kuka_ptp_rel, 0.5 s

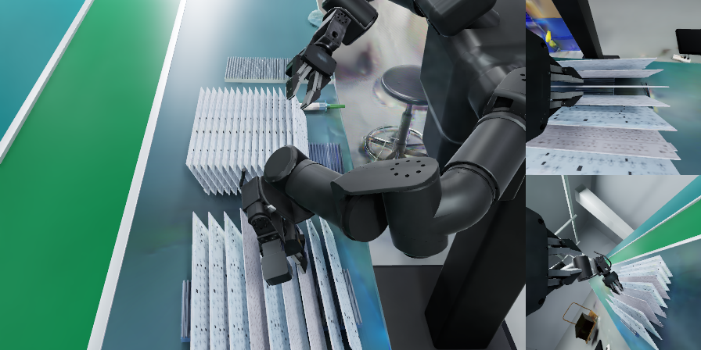R joints -67 -69 64 -150 130 -27 -6, 344 7 388, 37 88 -30, -81 15 -56, 29. L joints -98 51 -116 -111 -149 -57 69, 356 257 132, -36 -3 -93, 93 7 -36, 20. Camera 431 902 983, -1 -74 -67, -100 1 0

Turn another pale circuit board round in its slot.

R: GRIP(30.0)
L: PTP_REL {A1 2.51, A2 0.15, A3 0.36, A4 -0.25, A5 0.64, A6 -0.57, A7 -2.99}
L: GRIP(14.8)
